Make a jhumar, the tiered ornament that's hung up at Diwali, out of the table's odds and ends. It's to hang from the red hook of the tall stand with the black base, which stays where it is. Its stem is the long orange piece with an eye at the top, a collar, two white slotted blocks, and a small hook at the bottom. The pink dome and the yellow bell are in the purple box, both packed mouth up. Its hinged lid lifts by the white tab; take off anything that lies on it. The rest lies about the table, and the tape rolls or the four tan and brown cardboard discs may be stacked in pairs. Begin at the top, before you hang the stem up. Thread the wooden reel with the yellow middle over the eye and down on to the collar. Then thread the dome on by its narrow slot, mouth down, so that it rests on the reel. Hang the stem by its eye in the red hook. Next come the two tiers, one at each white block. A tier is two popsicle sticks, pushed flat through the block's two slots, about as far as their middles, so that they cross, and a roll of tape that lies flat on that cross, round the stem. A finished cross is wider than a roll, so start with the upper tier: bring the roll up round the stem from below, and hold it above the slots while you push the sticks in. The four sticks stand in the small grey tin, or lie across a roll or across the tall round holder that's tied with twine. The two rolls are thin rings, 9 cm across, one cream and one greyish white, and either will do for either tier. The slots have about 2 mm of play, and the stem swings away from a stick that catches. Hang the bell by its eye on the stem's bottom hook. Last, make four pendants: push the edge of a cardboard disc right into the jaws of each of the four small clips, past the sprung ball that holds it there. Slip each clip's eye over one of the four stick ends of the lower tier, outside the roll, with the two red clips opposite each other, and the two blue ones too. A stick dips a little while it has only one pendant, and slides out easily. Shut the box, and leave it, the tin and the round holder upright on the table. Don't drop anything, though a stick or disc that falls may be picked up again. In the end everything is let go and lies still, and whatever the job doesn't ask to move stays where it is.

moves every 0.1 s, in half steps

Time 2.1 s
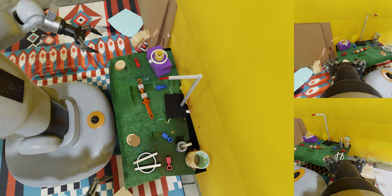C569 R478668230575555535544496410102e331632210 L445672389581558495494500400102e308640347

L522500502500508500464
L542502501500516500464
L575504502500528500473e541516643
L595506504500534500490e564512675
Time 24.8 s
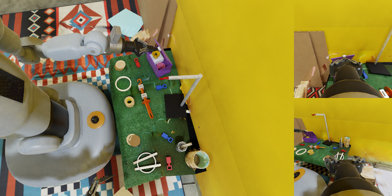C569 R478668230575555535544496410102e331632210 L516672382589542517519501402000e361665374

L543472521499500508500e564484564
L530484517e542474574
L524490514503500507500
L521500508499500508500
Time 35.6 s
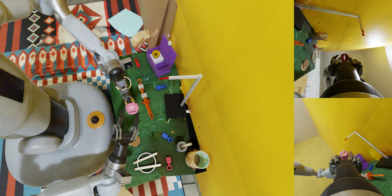C569 R485652299528466589575566501064e377661210 L486651300540474412489403523038e391631416

R501494508
R499494504
R500496502
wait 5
R500498502500500500494
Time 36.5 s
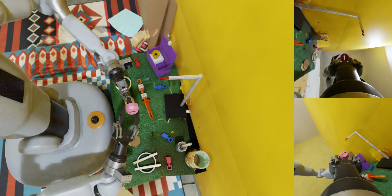C569 R485651300528465589576565502063e377661210 L486651300540474412489403523038e391631416

R500500500500500500494
R500500500500500500488
R500500500500500500488
R500500500500500500488
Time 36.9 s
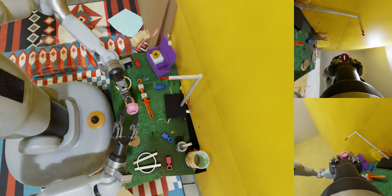C569 R485651300528465589576565501049e377661210 L486651300540474412489403523038e391631416

R500500500500500500488
R500500500500500500491
R500500500500500500494
R500500500500500500494
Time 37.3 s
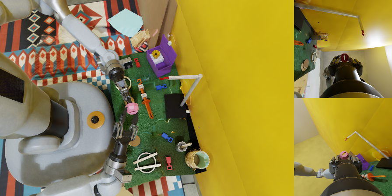C569 R485651300528465589576566501048e377661210 L486651300540474412489403523038e391631416

R500500500500500500504
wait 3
L500500500500500500494
L498500500500500500494
L500500500500500500489
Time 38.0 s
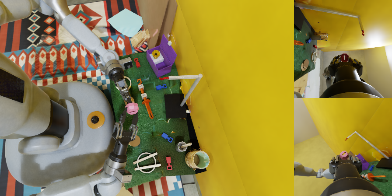C569 R485651300528465589576566501048e377661210 L486651300540474412489403523034e391631416

L500500500500500500491
L500500500500500500494
hold
hold
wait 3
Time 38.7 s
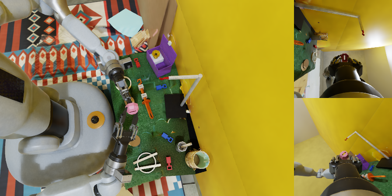C569 R485651300528465589576566501048e377661210 L486651300540474412489403523029e390631416

L498502512500500500537
L494506521500500500538
L489516543507500497528
R503500496 L486526560511498494526
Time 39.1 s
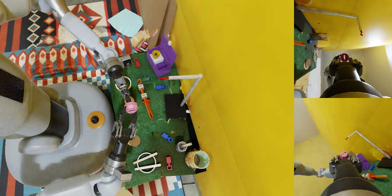C569 R485651301528465590576565502048e378661210 L484653305539476411487403521049e389629418

R503514494491496492500 L484546558534498481525
R493530503480488485500 L478556537554500470510
R491548507468478474500 L478552535559500465500
R486562510459472469500 L475550530557500465500
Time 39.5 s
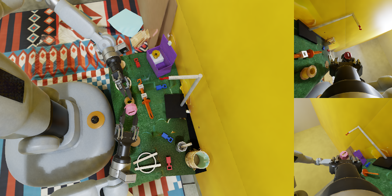C569 R483659301514479597584555500048e387659204 L480665314538503407466408483064e383619424

R489566506455470466500 L475552528557500465500
R487564508455468466500 L473550528557500465500
R487564508455468466500 L473548530556500467500
R487564508457468466500e584460457 L471548528556500467500e458468511
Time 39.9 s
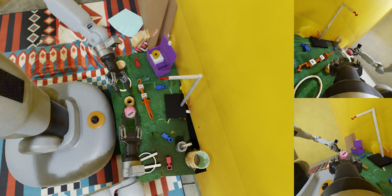C569 R480674302491512599594533505048e403654195 L476678322543532416445436447064e376609428

R487564508457470466500e579458463 L471548526554502466500e460474508
R485568508455470464500 L472546524554502466500
R482562511457468464500 L473548526556500467500
R484560511457468466500 L468550523554500466500
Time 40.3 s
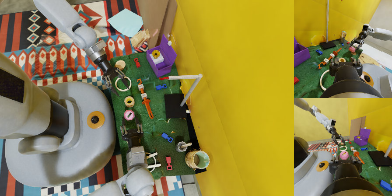C569 R478690303479547586598512518048e417647190 L472689330555552435434481428064e370605429

R484560510457468466500e569470497 L469540513541502474500
R482560509457468466500e567470501 L473530506529502485500
R487552506473480479500 L485516504515500492500
R488540508491490492500 L490506496
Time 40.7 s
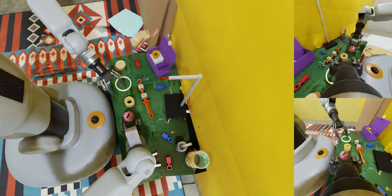C569 R476701304477570568595500532048e427643191 L469693332561557445432501426064e368604429

R494542501496496499500 L496502499
R495536503 L496502499
R498528502
R496522501e507494497
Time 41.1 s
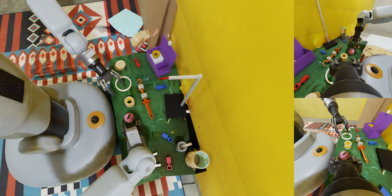C569 R476707304476570567594500533048e427644192 L468694332561557445432501426064e368604429

R496514501e507492495
R496506497
hold
hold
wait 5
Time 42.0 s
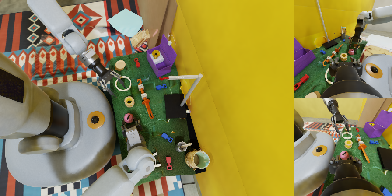C569 R475708304476570567594500533048e428643192 L468694331561557445432501426064e368604429

R500500500500500498516
R500500500500500498516
R498500500498500500512
hold
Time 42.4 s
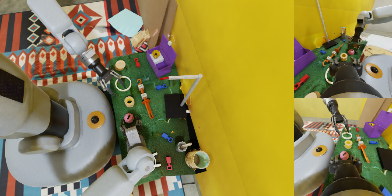C569 R475708304477571567594500533062e428643191 L468694331561557445432501426064e368604429

hold
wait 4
R504486487
R511472473
R518464466
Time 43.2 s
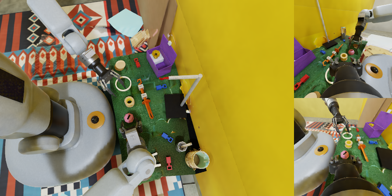C569 R476705301476571566594500534062e428642189 L468694331561557445432501426064e368604429

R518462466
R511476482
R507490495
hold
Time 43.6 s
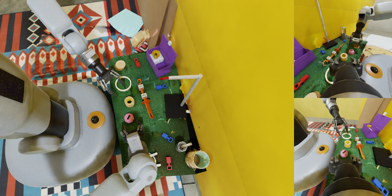C569 R478701297477571566594500533062e428639187 L468694331561557445432501426064e369605429

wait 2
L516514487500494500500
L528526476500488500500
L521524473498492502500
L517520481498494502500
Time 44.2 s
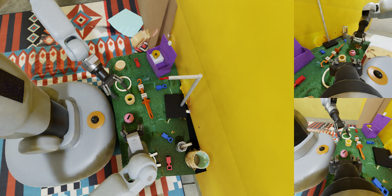C569 R478701297477571566594500533062e428639187 L472698328564557449437501423064e372611428

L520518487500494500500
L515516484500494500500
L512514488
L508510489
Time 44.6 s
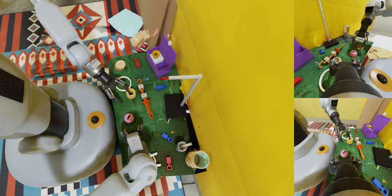C569 R478701297477571566594500533062e428639187 L475700325566557451439501421064e375616426

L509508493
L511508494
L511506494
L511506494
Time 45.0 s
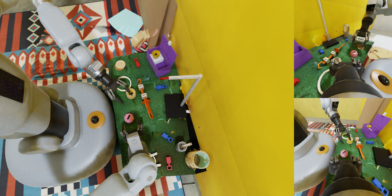C569 R478701297477571566594500533062e428639187 L477702324566557451439501421064e376619425

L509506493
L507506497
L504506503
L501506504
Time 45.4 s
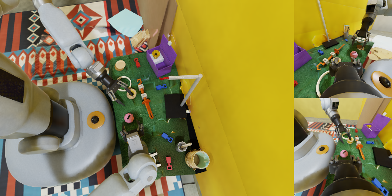C569 R478701297477571566594500533062e428639187 L478702323566557450439501421064e377620424

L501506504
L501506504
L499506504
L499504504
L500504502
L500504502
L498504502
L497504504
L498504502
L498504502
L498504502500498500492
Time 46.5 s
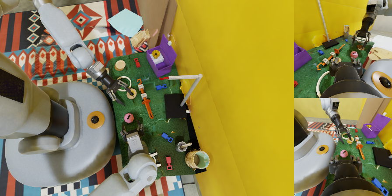C569 R478701297477571566594500533062e428639187 L478702323566557451439501420064e377620424

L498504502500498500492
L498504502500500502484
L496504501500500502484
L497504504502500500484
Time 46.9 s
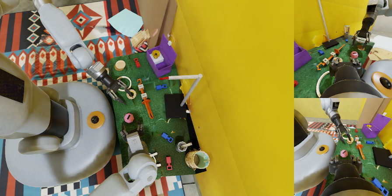C569 R478701297477571566594500533062e428639187 L478702323566556451440501420049e377620424

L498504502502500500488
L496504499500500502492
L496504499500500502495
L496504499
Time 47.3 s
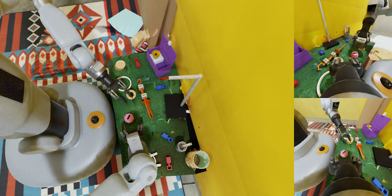C569 R478701297477571566594500533062e428639187 L478702323567556451440502420041e377620424

L496504499
L496504499
L496504499
L496504499
L496504499
L496504499
L496504499
L496504499
L496504499
L496504499
L496504499
L496504499
L496504499
L496504499
L496504499
L496500501500500502526
L496496501500500502526
L495488503500500500519
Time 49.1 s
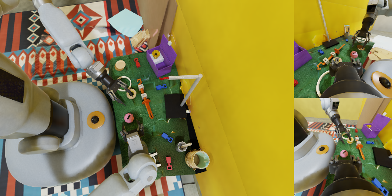C569 R478701297477571566594500533062e428639187 L478702324566557451440501420061e376619425

L499480506500500500507
L494470521500502500500
L492460535498506498500
L486460560499510496500
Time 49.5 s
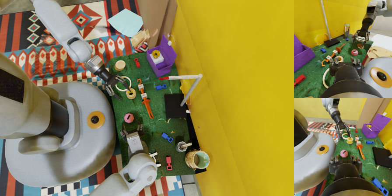C569 R478701297477571566594500533062e428639187 L474699330563559450438500422064e373612427

L477464577499512496500
L482472572501510496500
L491478553501506496500
L501480520
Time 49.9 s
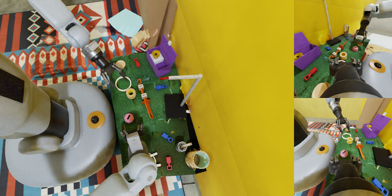C569 R478701297477571566594500533062e428639187 L469696344560559446433500425064e366599430

L506486503
L508484491
L508484491
L508484491
L508484491
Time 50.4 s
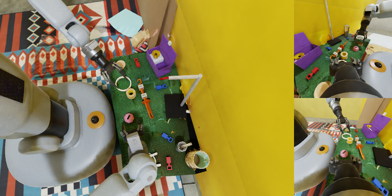C569 R478701297477571566594500533062e428639187 L469696344561559446433501425064e365599430

L505490493
L503494496
L502496498
hold
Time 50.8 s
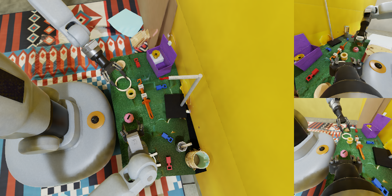C569 R478701297477571566594500533062e428639187 L470695344561558446433501426064e366599430

hold
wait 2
L515514484500496500500
L529524474500492500500
L522524475498494500500
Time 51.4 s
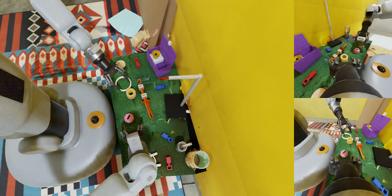C569 R478701297477571566594500533062e428639187 L474696340563557447435501424064e369604430

L517524485500494502500
L516524487
L513518484500496502500
L512516492
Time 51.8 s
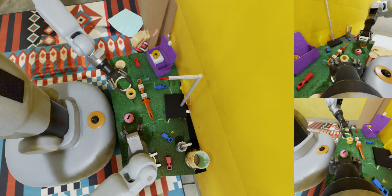C569 R478701297477571566594500533062e428639187 L477699337565557449438501422064e372609428

L507514493
L505514497
L505514497
L507514495
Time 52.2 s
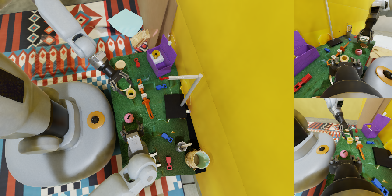C569 R478701297477571566594500533062e428639187 L479701335564557449438500422064e373612427

L507512495
L507512497
L502510500
L500506502
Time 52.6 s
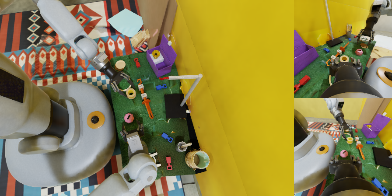C569 R478701297477571566594500533062e428639187 L480702334564557449438500422064e374614427

L498506502
L498506502
L498506502
L498506502
L498504502
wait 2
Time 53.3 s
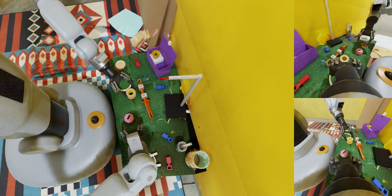C569 R478701297477571566594500533062e428639187 L480703335564557449438500422064e374614427

L500500500500498500492
L500500500500498500492
L498500498500500500484
L498500498500500500484
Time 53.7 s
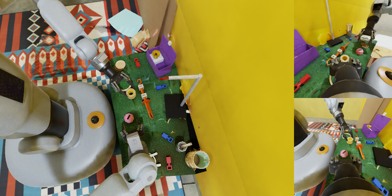C569 R478701297477571566594500533062e428639187 L480703335565558450439501421053e374614427

L498500498500500500484
L500500498500500500489
L500500500500500500492
L500500500500500500492
